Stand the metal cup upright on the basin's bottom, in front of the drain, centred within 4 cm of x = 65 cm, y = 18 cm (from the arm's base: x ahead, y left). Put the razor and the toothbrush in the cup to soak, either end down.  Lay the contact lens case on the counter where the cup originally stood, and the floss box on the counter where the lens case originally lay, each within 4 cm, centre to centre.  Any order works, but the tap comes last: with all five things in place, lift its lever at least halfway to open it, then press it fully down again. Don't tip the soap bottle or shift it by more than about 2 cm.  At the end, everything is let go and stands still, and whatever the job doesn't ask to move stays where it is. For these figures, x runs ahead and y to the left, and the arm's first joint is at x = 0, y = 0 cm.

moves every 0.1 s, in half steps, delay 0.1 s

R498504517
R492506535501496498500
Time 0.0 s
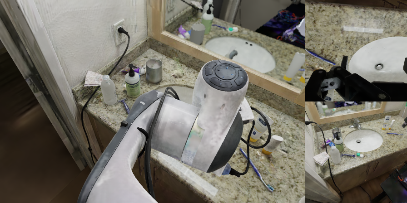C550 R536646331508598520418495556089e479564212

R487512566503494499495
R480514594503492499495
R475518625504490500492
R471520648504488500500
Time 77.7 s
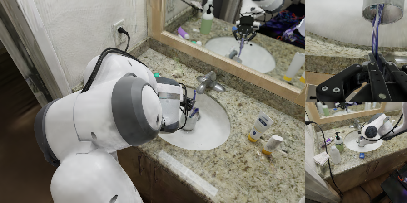C550 R545692410571559538445511583010e477577304

R505564523
R504560525502500505491
R504552525
R504548525
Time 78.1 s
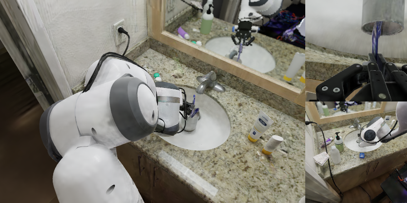C550 R545700409570561537446512583010e476581308

R504544523503500504491
R504544523
R502542522502500505491
R502542522e501536528
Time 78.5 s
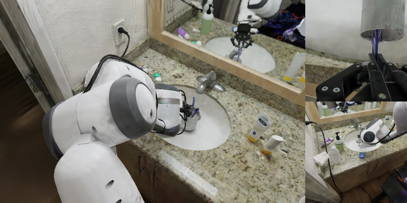C550 R545703410570561537446513583010e476584310

R504540523
R505536521
R505532521
R503528520503500504522
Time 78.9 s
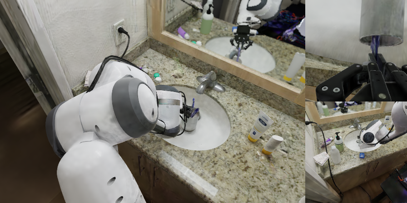C550 R546705410570562536446513583010e476585311

R503526520503500504522
R503524520503500504521
R504522518503500504512
R504522518
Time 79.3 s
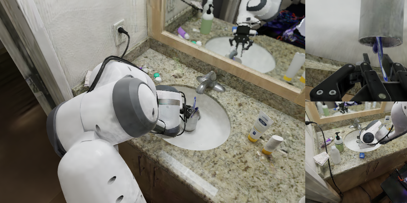C550 R545706410570562536446513583030e476585311

R503522515
R503518511
R501510507
R500502504
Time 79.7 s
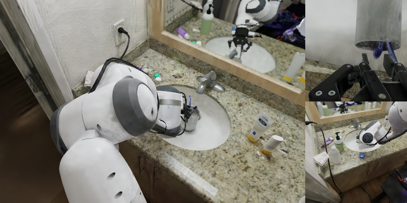C550 R546709412569563537445512583032e476588313

hold
R501494498
R502494496
R500494496
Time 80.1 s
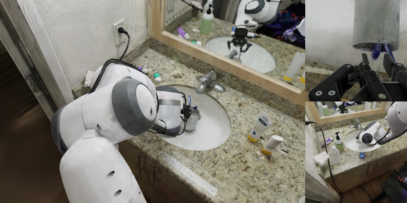C550 R546709413569562537445511583032e476589314

R500494496
R500496496
R500496496
R500496496
R498496495
R498498495
R497498496
R498498495
R498498495
R498498495
R498498495
R497500496
hold
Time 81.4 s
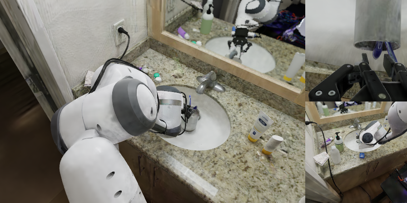C550 R546709412569563537446511583032e476588313

hold
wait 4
R495476497
R488456493
R477418488
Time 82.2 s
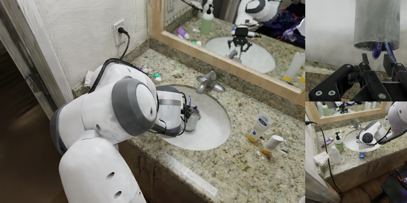C550 R545708412568563537445510583032e476587312

R471388482
R483386489494494506492
R497396496489488517492
R523414512483480527484
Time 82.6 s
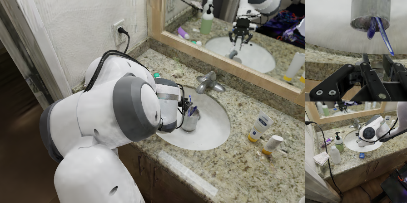C550 R541692413566564540442510581023e481577305

R539428528481472535490
R545440543482466541482
R546446550486464538490
R532460545492472527492
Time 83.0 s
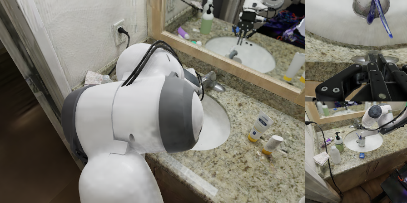C550 R547683416550577540432506573007e493570300

R525478546496480516500
R515498544497486510500
R512510545498490508500
R512514541499494506490
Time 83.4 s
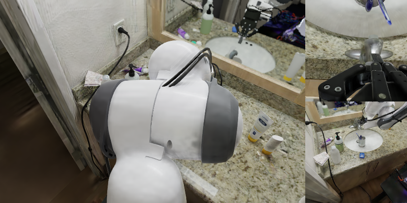C550 R551678421538582543424501565003e504568298

R517520539
R519526536
R518528537
R518530537
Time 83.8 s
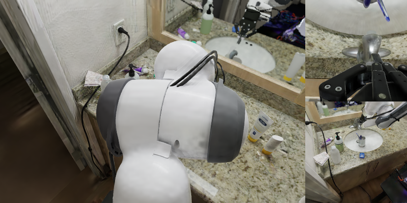C550 R552677423536582544423500563000e507569299

R518530537
R519528536
R517526532
R512524527
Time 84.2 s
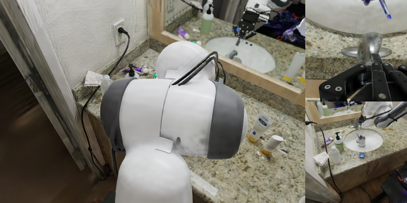C550 R554679425536582544423501563000e507570301

R510522524
R508520523
R508520523
R508520523
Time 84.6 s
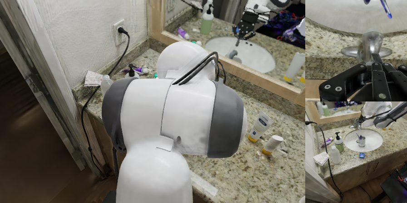C550 R554679426536582544423500563000e508571302

R508518518
R506514515
R502506508
hold
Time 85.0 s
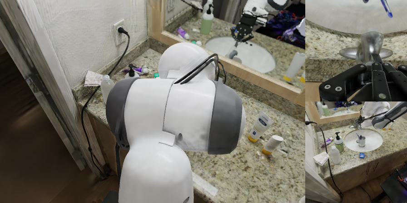C550 R555682429536583543423500563000e508573305

R498496499
R499496497
R498496495
R498496495
R498496495
R498496495
R498496495
R498496495
R498496495
R505492498
R511486504
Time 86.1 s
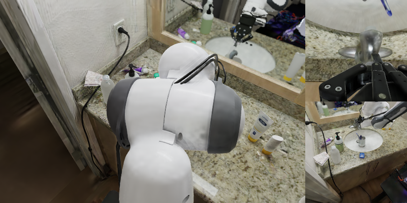C550 R556682429536583544423500563000e509574305

R514484508
R516484513
R517484519
R520482522
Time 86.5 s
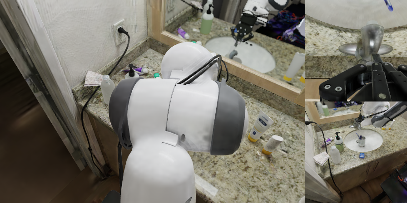C550 R557680430535583544422499563000e510573304

R527478530
R531476535
R533478536
R533486536
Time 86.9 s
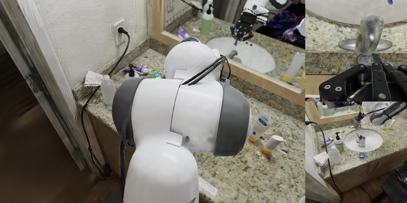C550 R558677432534583544422499563000e511573304

R530494532
R528498529
R515488515
R505474503
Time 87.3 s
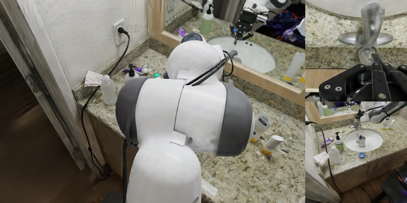C550 R560674434534583545422499563000e512574305

R501458498
R500442496
R513444509
R522456521
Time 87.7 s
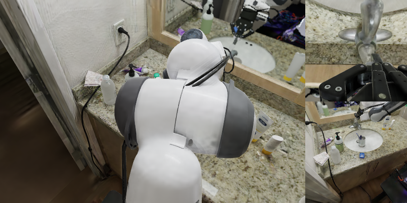C550 R560669435535582545422499563000e512573303

R522480519
R523496524
R522504526
R520508529
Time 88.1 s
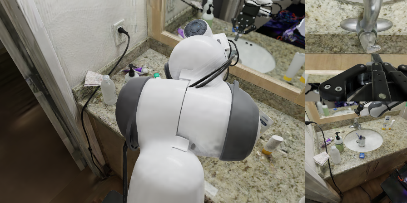C550 R563663437535582545422499563000e513572302

R519510531
R515512527
R513516526
R514520524
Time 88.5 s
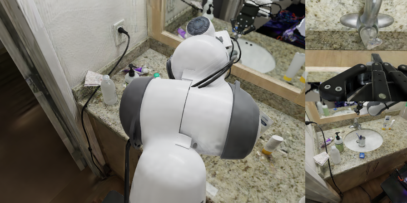C550 R565662439535582545422499563000e514574304

R516522525
R516524525
R512522520
R509518516
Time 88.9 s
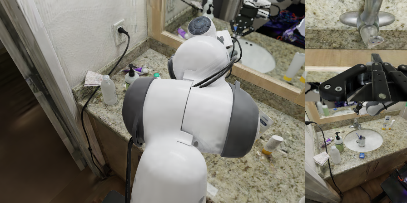C550 R567664441535582545422499563000e515575305

R506516515
R505512512
R503512511
R504514509
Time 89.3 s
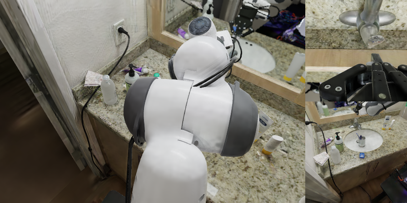C550 R567664442535582545422499563000e515576306

R504512509
R502510508
R503504506
hold
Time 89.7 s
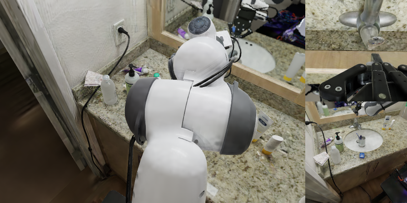C550 R567666443535583544423500563000e515577307

hold
hold
R497498496
R497500496
